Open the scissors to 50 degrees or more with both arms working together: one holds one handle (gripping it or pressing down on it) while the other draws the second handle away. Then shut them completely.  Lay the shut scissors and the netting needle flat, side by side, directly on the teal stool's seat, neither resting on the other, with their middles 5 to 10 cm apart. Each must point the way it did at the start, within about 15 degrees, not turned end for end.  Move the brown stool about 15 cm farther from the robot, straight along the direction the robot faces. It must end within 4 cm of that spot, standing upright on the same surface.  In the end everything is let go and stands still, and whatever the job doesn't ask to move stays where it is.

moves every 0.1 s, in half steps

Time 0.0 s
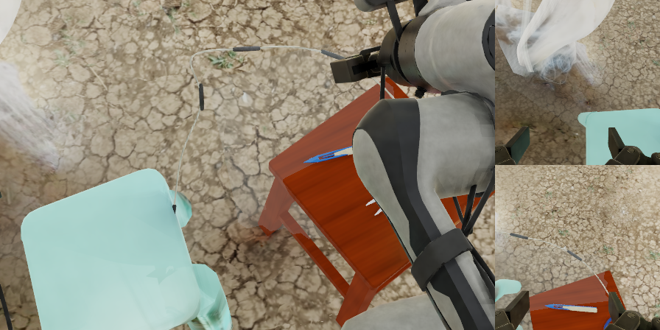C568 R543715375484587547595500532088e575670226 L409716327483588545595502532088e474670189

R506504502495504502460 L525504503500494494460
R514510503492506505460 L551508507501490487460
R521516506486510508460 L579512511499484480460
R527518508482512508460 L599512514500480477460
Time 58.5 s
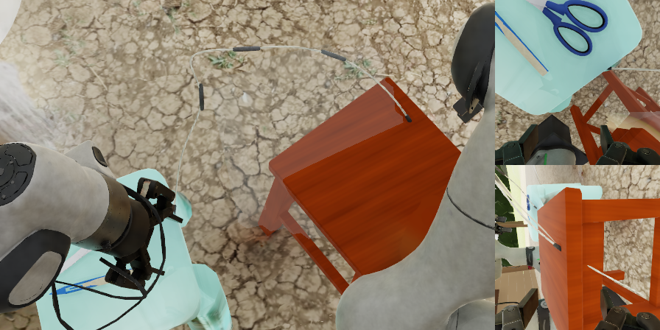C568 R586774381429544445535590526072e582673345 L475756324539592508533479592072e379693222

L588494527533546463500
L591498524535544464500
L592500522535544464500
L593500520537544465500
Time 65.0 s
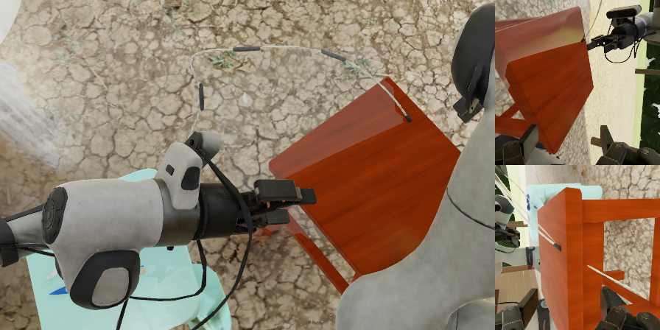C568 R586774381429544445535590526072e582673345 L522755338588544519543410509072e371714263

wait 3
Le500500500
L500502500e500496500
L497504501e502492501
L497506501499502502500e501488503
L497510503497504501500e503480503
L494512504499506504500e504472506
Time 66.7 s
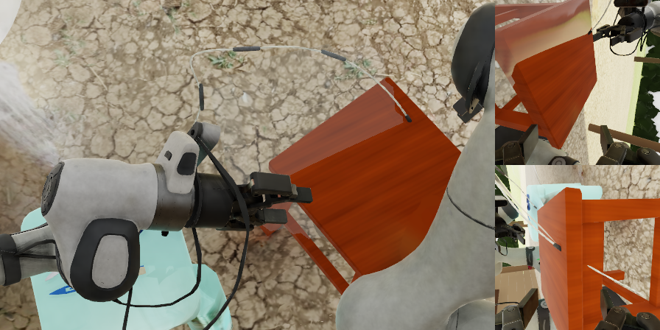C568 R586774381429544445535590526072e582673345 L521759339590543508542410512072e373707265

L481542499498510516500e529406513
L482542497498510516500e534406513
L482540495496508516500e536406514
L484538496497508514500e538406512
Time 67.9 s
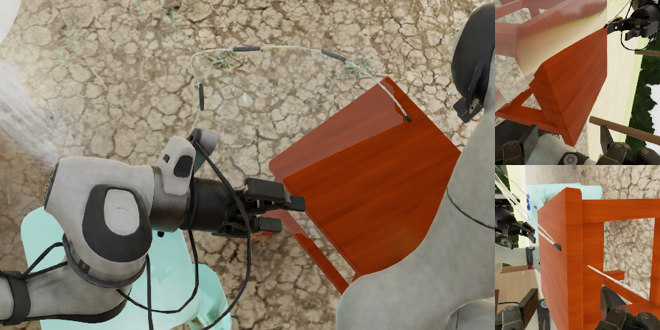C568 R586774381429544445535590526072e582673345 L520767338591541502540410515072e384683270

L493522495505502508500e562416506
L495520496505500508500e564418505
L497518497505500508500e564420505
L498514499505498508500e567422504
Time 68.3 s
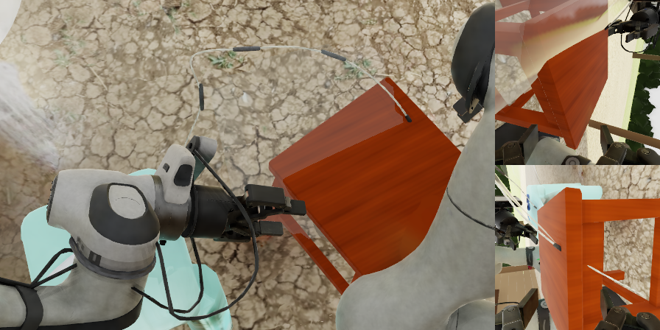C568 R586774381429544445535590526072e582673345 L520769337591540506539409514072e389676272

L497512501505498508500e568426502
L499512502507498509500e568428500
L499510504508496507500e566432500
L500510504508496507500e566434500
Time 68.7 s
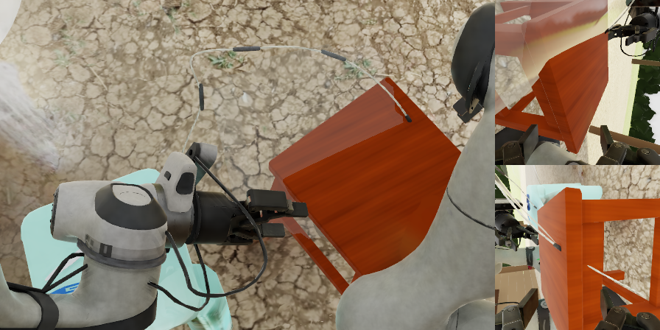C568 R586774381429544445535590526072e582673345 L521770337591541510539409513072e394670272

L502510505508496507500e566438500
L502508507510496508500e565442499
L502506507510496508500e563444498
L501506509508496507500e561448498
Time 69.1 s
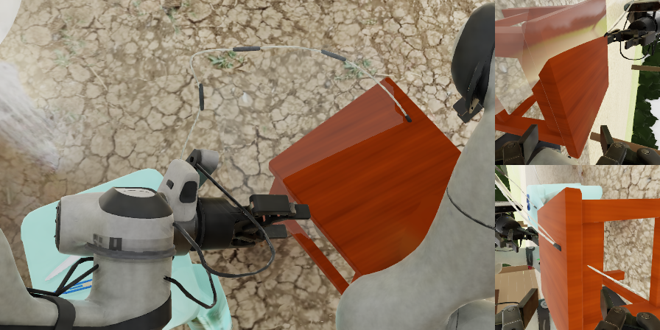C568 R586774381429544445535590526072e582673345 L522770337590541515540409512072e399666273

L501506509508496507500e557452496
L500506511506496507500e555456497
L502504511506498507500e551458496
L502504511506498507500e548462497
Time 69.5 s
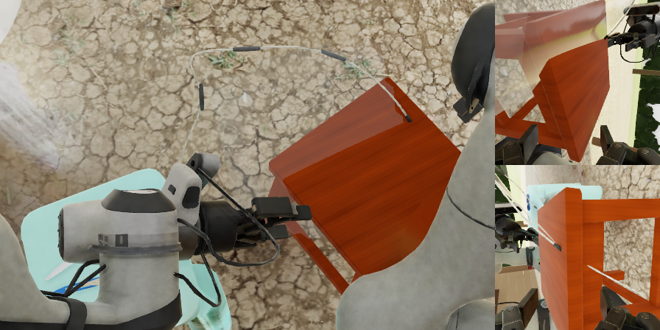C568 R586774381429544445535590526072e582673345 L522771337589542518540409511072e402664273

L500502511504500506500e543466495
L499502508504500506500e538470495
L499502508
L498502510
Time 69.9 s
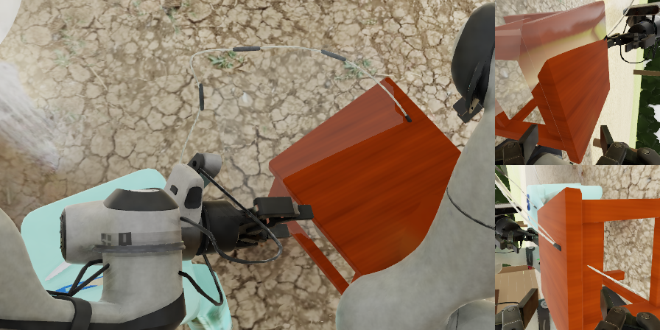C568 R586774381429544445535590526072e582673345 L522770337589542519541409510072e404662273

L496504509
L495506507
L495506502
L496506500
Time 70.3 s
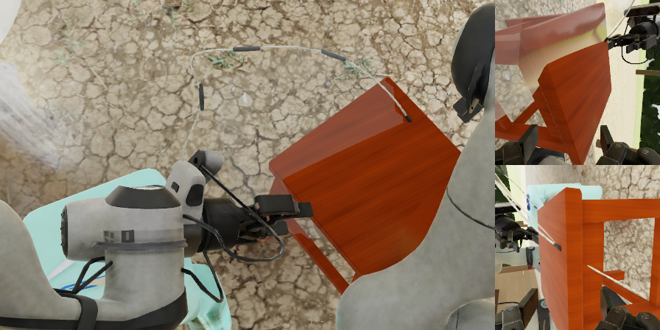C568 R586774381429544445535590526072e582673345 L522771338588544519543410509072e407659272

L498502499
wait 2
L502496501
L502496501
L502496501
L502496501
L502496501
L502496501
L502496501
L503496499
L501496498
hold
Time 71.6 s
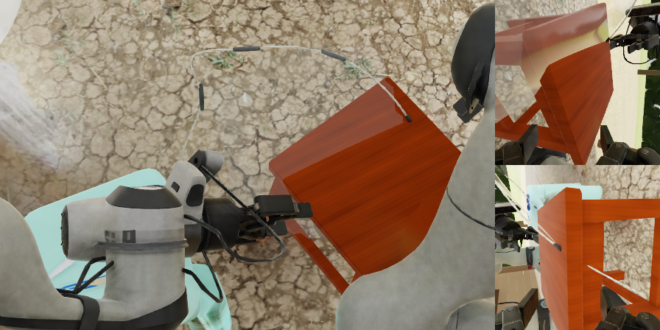C568 R586774381429544445535590526072e582673345 L522771338587545519544410509072e408659272

hold
hold
hold
L496502499
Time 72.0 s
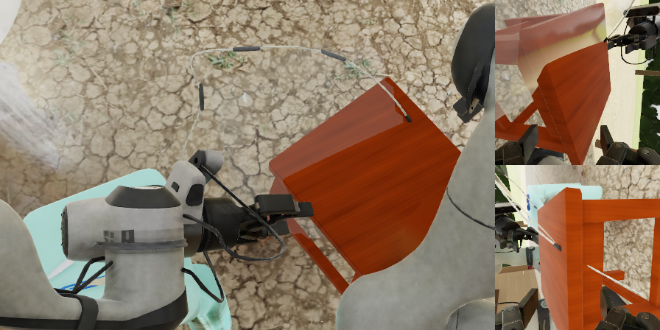C568 R586774381429544445535590526072e582673345 L522771338588543519542410510072e407659272

L496504499
L496504499
L496504499
hold
hold
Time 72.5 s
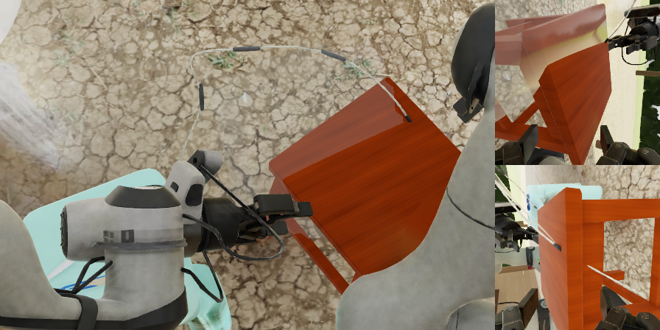C568 R586774381429544445535590526072e582673345 L522771338588544519543410510072e407660273

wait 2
R491504495 L508510501
R483510487 L518518503
R472516479 L534528506
R461522472500498500500 L546530513
R458524469 L550526521
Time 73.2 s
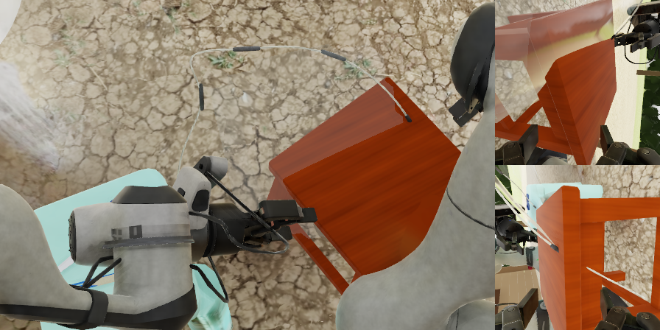C568 R584776380428543445535590525072e582673345 L525775337588544519543410510072e409661278

R458518469 L546520524
R462512471 L539514526
R467506475 L532510523
R471502476 L526508521
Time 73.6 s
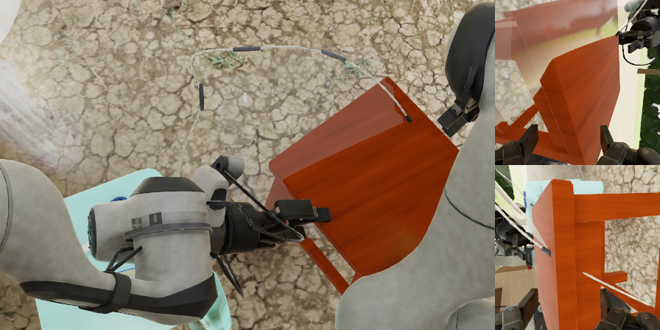C568 R580779378429542444534591524072e581673346 L530778338588544518543410511072e413662285

R471498476506500500500 L524506520
R473496477506500500500 L524504520
R474494479506500500500 L523502519
R476494480507500498486 L521500519504498500486
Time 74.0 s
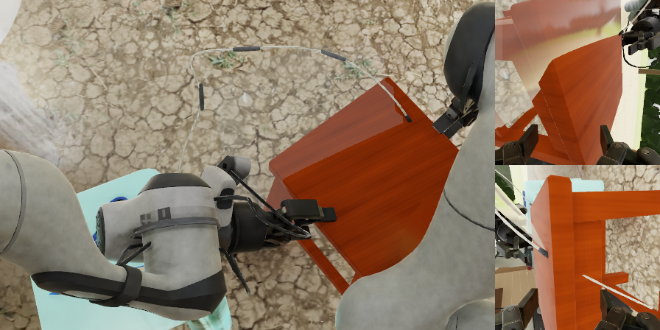C568 R579780376429542443534591524072e580672346 L532780339588545518543411511072e415663288

R475494482507500498486 L519498518504496500486
R477494483507500498473 L515496516504498500473
R480492484506500500486 L513494516504498500486
R482490485506500500487 L509494516503498499487
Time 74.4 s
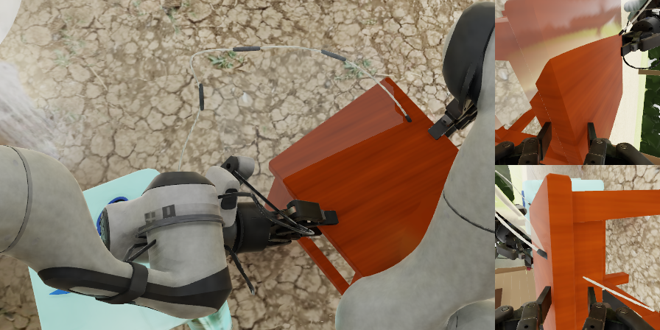C568 R578781376429542444535591524044e580672345 L533780339588545518543411511044e416663289

R483490487506500500500 L509494516
R483490487506500500500 L509494516
R485490488506500500500 L510494514
R486490486506500500500 L508496512
